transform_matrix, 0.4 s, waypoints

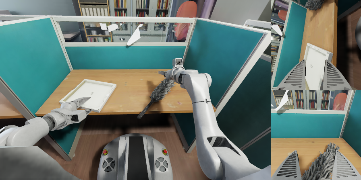R 499 -238 159, 91 -1 -41, 0 -100 3, 119. L 225 281 90, 86 -24 -46, -49 -10 -86, 63. Base. Camera -230 25 561, 78 -2 -62, -1 -100 2
right matrix: 0.406 -0.002 0.914 0.499 0.023 -1.000 -0.012 -0.238 0.914 0.026 -0.406 0.159; gripper: 0.119
left matrix: -0.164 -0.492 0.855 0.225 -0.964 -0.104 -0.244 0.281 0.209 -0.865 -0.457 0.090; gripper: 0.063
base: 0.000 0.000 0.000

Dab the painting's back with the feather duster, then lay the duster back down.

right matrix: 0.302 0.001 0.953 0.465 0.008 -1.000 -0.001 -0.256 0.953 0.008 -0.302 0.247
left matrix: -0.086 -0.539 0.838 0.238 -0.838 -0.416 -0.353 0.172 0.539 -0.733 -0.416 0.092; gripper: 0.066
